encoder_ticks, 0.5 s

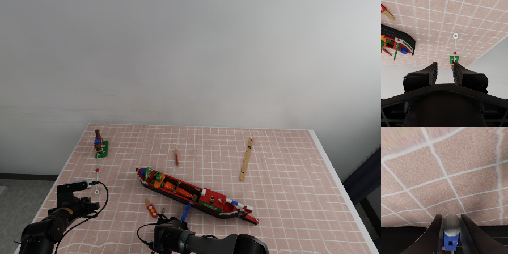R joints 68 115 -76 -36 58 -71, 244 15 46, 47 -17 -87, 35 94 0, 16. L joints 14 51 -42 -5 42 5, 253 342 216, 67 12 -74, -18 98 -1, 27. Camera -43 -37 890, 70 2 -71, 3 -100 0
2827,3360,1186,1634,2709,1241,16,2212,2630,1572,1991,2528,2101,27

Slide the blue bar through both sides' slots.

2822,3359,1188,1629,2714,1243,0,2214,2627,1580,1994,2513,2096,27
